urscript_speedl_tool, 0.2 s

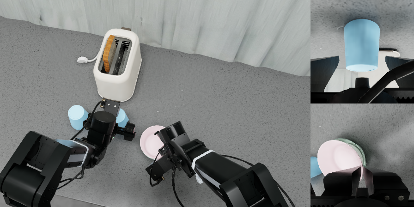R 62 927 238, -19 95 24, 61 30 -73, 4. L -115 922 354, 18 71 68, -97 0 26, 83. Camera 991, 2 91 41, 100 -2 0

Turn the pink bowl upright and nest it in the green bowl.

speedl(in_tool([0.000, 0.002, 0.011, 0.00, 0.00, 0.00]), a=5) # right
rq_move(255) # right
speedl(in_tool([0.000, 0.000, 0.026, 0.00, 0.00, -0.01]), a=5) # left
rq_move(14) # left
